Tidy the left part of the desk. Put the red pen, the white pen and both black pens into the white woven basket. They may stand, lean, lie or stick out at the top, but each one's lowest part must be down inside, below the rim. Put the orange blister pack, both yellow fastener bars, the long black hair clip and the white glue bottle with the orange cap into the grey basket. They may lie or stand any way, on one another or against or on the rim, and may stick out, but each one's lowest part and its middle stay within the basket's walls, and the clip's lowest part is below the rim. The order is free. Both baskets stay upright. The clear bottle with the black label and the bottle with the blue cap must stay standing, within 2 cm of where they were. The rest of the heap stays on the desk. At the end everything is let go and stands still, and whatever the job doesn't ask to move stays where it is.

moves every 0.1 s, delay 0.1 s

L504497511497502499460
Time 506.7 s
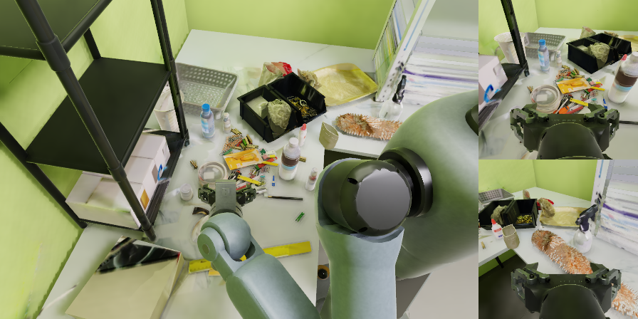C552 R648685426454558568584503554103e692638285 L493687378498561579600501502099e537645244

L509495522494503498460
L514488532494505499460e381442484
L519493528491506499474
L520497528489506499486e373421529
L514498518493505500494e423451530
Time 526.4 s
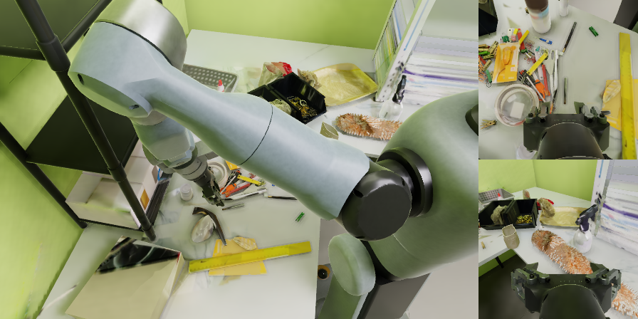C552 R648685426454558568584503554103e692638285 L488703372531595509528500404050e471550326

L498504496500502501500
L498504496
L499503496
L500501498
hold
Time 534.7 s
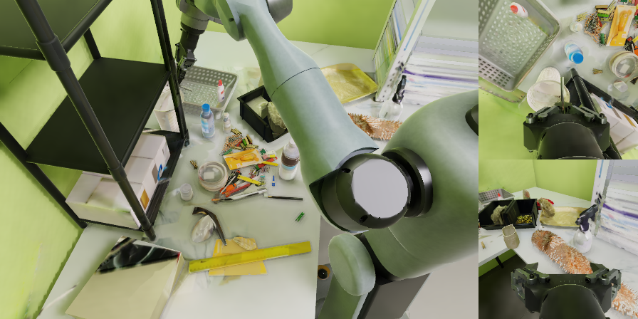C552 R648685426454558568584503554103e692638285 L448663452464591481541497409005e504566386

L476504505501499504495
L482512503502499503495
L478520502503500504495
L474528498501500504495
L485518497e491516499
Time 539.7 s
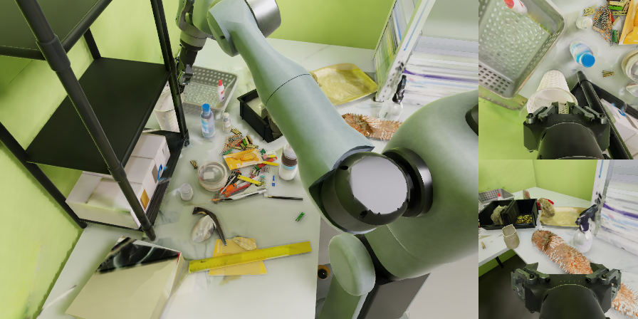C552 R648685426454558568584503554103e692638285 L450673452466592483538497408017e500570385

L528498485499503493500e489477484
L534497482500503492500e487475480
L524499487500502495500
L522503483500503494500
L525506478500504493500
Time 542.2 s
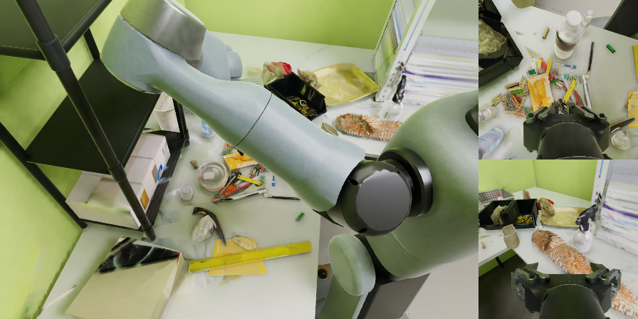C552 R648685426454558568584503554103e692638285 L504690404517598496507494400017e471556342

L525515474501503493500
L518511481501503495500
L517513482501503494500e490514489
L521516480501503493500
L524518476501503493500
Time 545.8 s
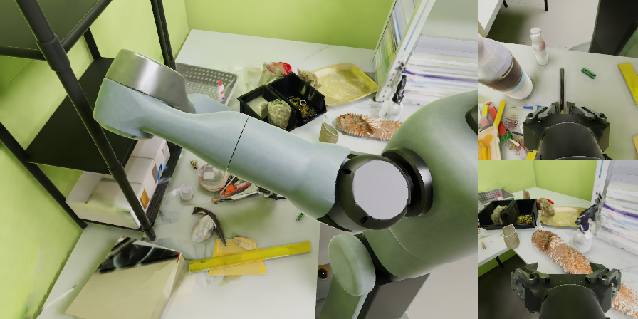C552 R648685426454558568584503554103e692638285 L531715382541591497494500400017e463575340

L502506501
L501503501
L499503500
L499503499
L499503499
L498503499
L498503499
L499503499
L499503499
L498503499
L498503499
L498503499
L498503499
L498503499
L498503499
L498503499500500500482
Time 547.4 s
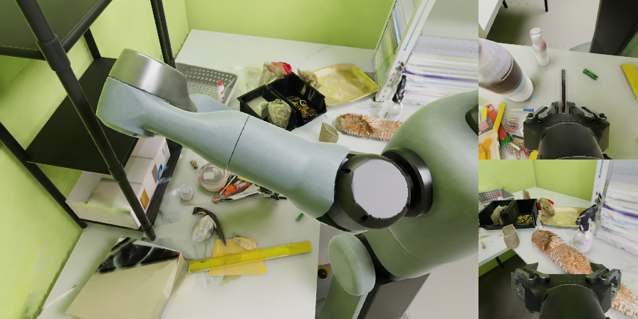C552 R648685426454558568584503554103e692638285 L532716382541591497494500400017e464576341

L498504499500500500482
L498503500500500501489
L498502500500501501494
L498501500500500501494
L498501500500500500494
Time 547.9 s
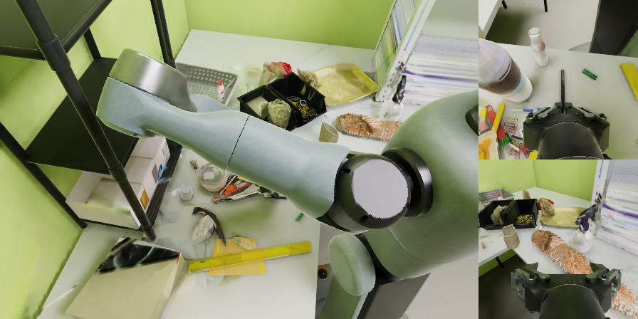C552 R648685426454558568584503554103e692638285 L532716382542591497493500400006e464576341

L498501500
L498501500
L498501500
L498501500
L498501500
L498501500
L498501500
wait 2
L499495500
L499489500
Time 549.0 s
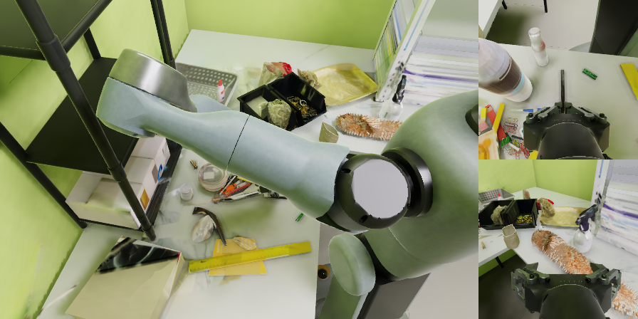C552 R648685426454558568584503554103e692638285 L531716382541591497494500400006e463574339

L501471501
L504456500
L505470502
L505489501
L504498499
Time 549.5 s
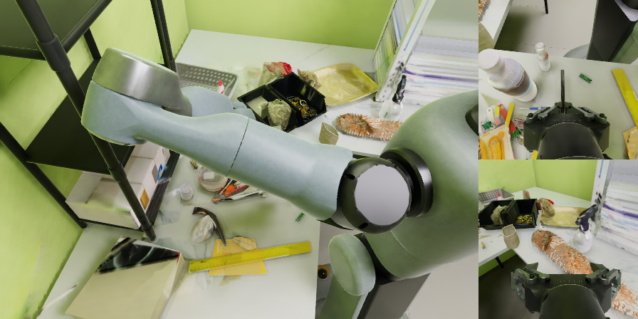C552 R648685426454558568584503554103e692638285 L530705382541591497493500400006e463570333

L504498499
L504498499
L504498499
L503498500
L502498501
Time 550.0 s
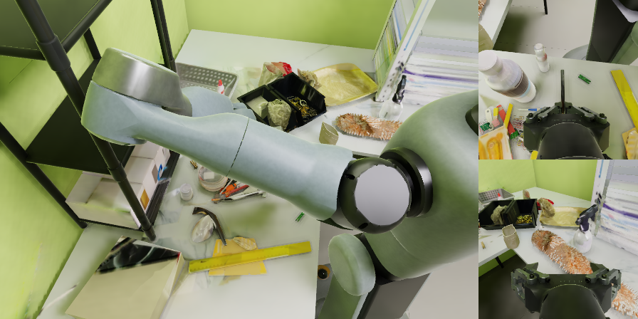C552 R648685426454558568584503554103e692638285 L531704382541591497493500400006e463570333

hold
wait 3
L491494505500500503494
L482487509499499505494
L470478518499498507494
L461473525499498510494
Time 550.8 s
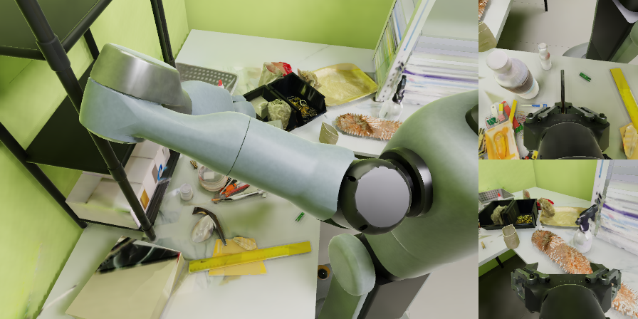C552 R648685426454558568584503554103e692638285 L525699384536593496494498400006e464566332

L457470531500497511494
L458470532500497511494e507484500
L464476530500497509494e506488503
L471480527501498508494
L474482524500498507494
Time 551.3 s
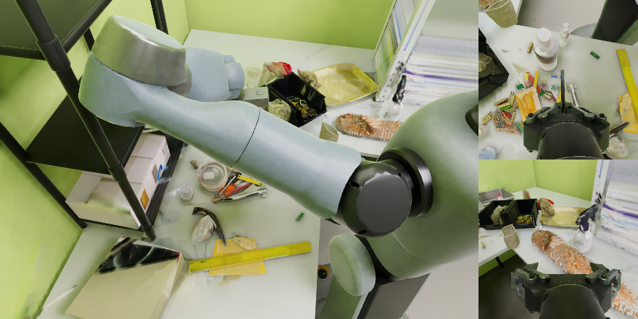C552 R648685426454558568584503554103e692638285 L506685399519598495499496400006e468558333

L483488517500498504494
L483489518500498505494
L480487521499498506494
L477484528500498507494
L483490518500499504494
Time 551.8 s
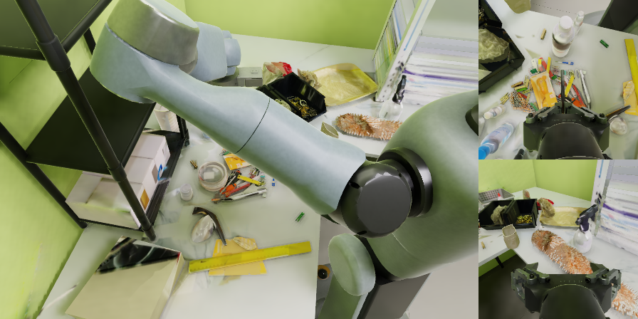C552 R648685426454558568584503554103e692638285 L497679408511599495502495400006e472554338

L484491518500499504494
L481489522500498506494
L478485529500498507494
L485490519500499504494
L485491520500498504494e504502511
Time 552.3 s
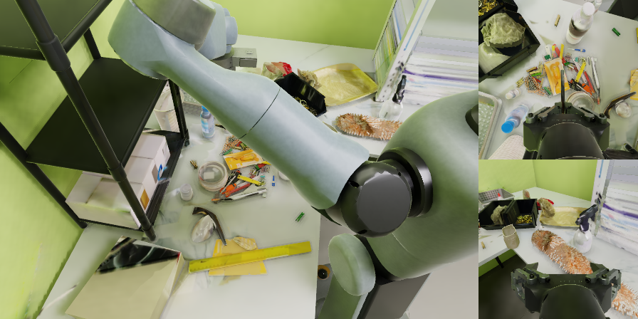C552 R648685426454558568584503554103e692638285 L489673419503600495504495400006e477551346

L481488523499498506494e507502516
L478485530500498507494
L485490520501499504494
L484491519500499504494
L480489522499498506494
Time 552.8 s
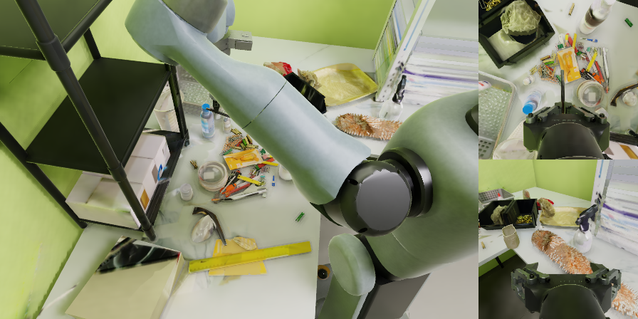C552 R648685426454558568584503554103e692638285 L482667428495600493507494400006e481551353

L477485529500497507494
L484490519501498505494
L483490519501498505494
L479488522500498506494
L475485527500497507494e520501524
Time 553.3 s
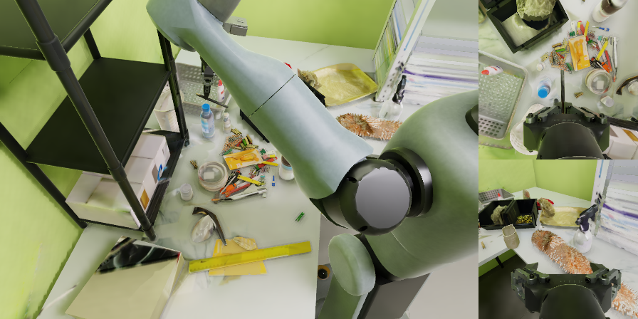C552 R648685426454558568584503554103e692638285 L473661439485599493510494401006e486551361

L483490518500498505494e516499517
L480489516500498505494
L475487517499496506494
L472483522500495507494
L481488515501497505494
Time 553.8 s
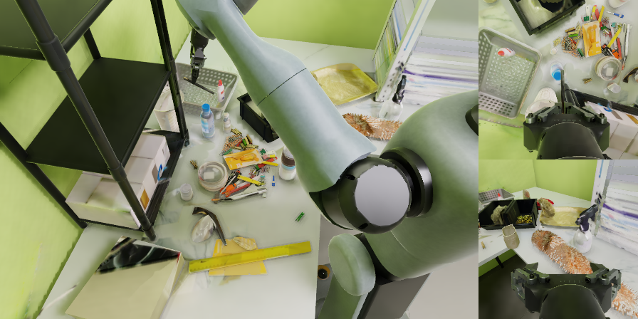C552 R648685426454558568584503554103e692638285 L462654449476597491516495401006e494553371

L477489511501496506494e513503513
L470487510500495507494e515507517
L466484513500494508494
L477489509500496506494
L475497504500495506494
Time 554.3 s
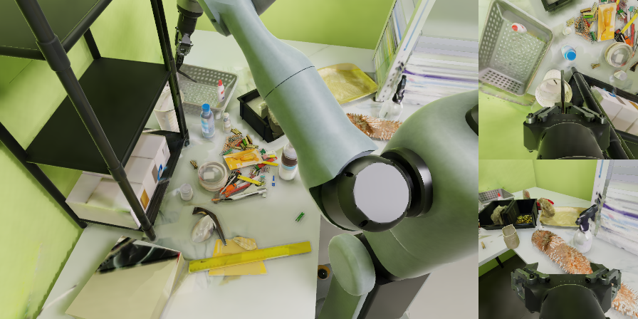C552 R648685426454558568584503554103e692638285 L450649454467594489524497403006e498558378

L467502501500493507494
L462504499500492508494
L472516499500494506494
L482527500500497504494
L486535498500498503494
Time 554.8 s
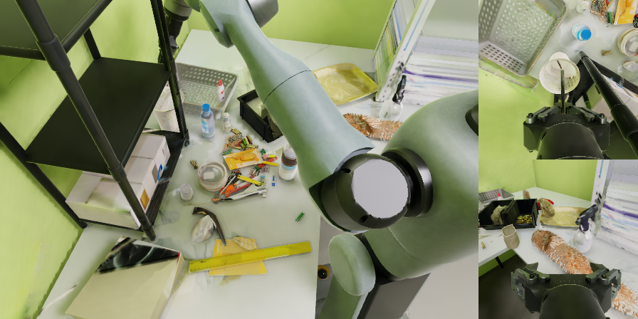C552 R648685426454558568584503554103e692638285 L437655453460590485533499406006e499566382

L491522498
L494522497
L494529499500499501494
L495538497
L497525498
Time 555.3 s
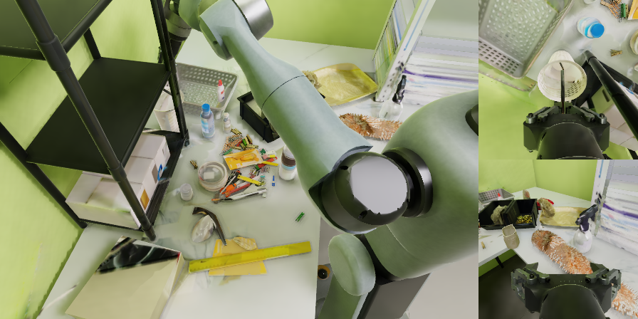C552 R648685426454558568584503554103e692638285 L434670453458589484535499406006e498574384

L497523499
L496529501
L497537497
L498526498
L498518500
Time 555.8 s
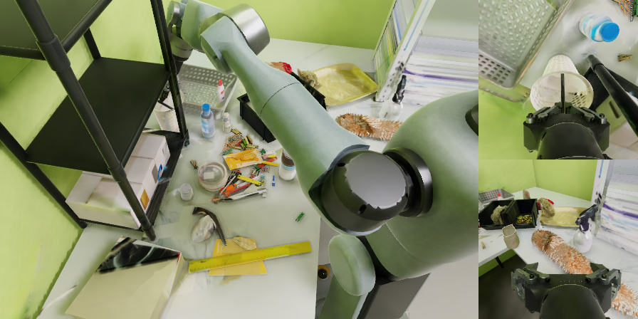C552 R648685426454558568584503554103e692638285 L433684452458589484535499406006e497583386

L498516502
L499518500
L500515500
L499511501
L499509501
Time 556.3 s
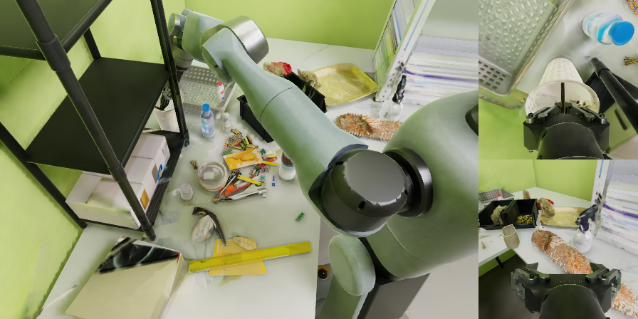C552 R648685426454558568584503554103e692638285 L433691452458589484535499406006e497589387

L500508501
L500506501
L500506501
L500507501
L500507501
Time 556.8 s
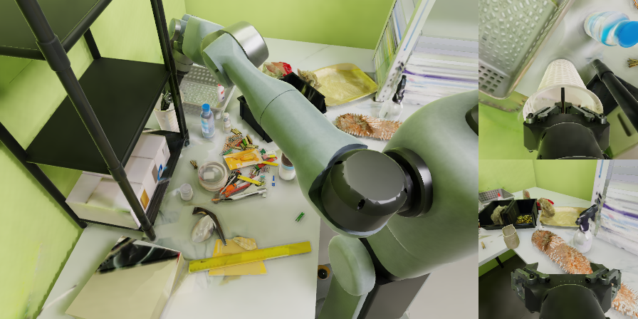C552 R648685426454558568584503554103e692638285 L433694452458589484535500406006e497591388

L500504501
hold
hold
hold
hold
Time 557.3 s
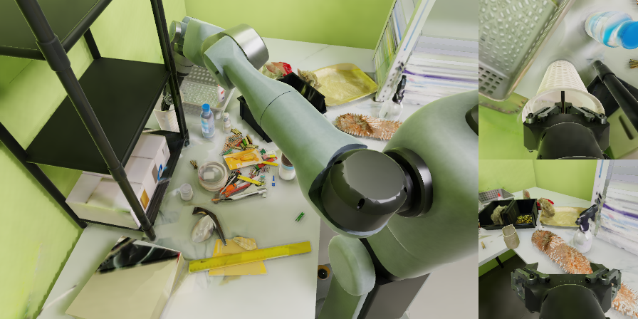C552 R648685426454558568584503554103e692638285 L432695452458589484535500406006e498593388

hold
hold
L500499501500499500514
L500498501500499500513
L500499500500500500510
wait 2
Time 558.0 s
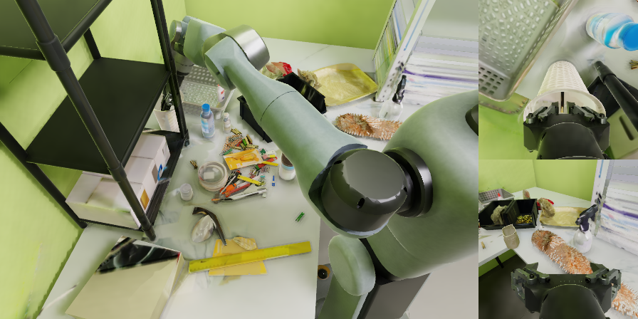C552 R648685426454558568584503554103e692638285 L433695452458589484535500406017e498592388

hold
hold
L501488500
L503476501
L512462503500499499500
L522457502500499498500
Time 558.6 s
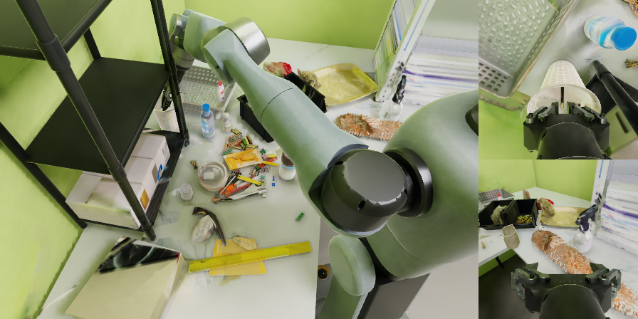C552 R648685426454558568584503554103e692638285 L435687453459590484536499407017e498586387

L529466501501499497500
L533478498500499495500
L535486494499499494500
L521491497500499497500
L521495492501500496500
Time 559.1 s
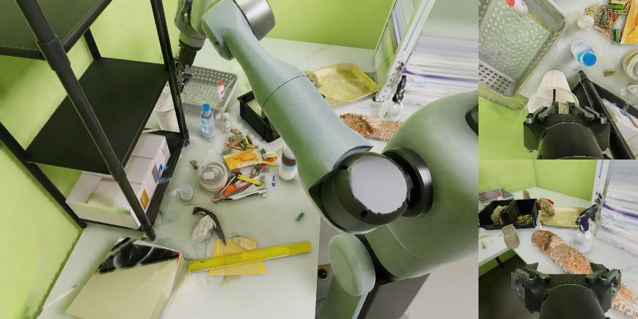C552 R648685426454558568584503554103e692638285 L449674453465592484538499408017e498571383

L528498484502499494500
L533497480502499492500
L522498487501500495500
L518504482501500495500
L521507475503500494500
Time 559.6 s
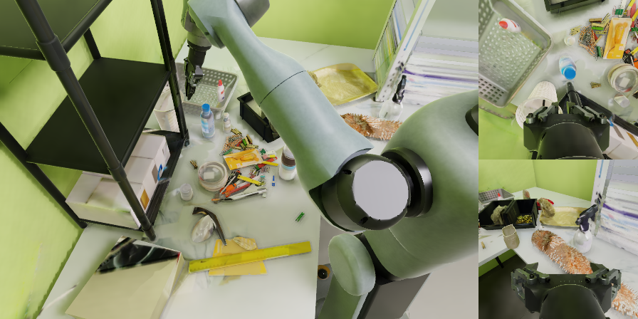C552 R648685426454558568584503554103e692638285 L460673446474596488539498408017e493561375

L524507469503500492500
L519505480501500495500
L516507480501500495500
L518510474503500494500
L519511467504500493500
